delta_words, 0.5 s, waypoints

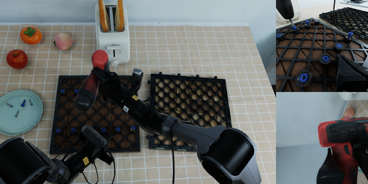R -84 648 398, -76 3 65, -3 100 -9, 50. L -46 835 264, 56 48 68, 77 1 -64, 2. Camera 863, 6 88 47, 100 -7 0

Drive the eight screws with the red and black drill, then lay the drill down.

R right 4 down 34 near 1 tipnear 5 tipright 4 close 43 L left 4 down 11 near 4 tipnear 2 tipleft 2 close 1
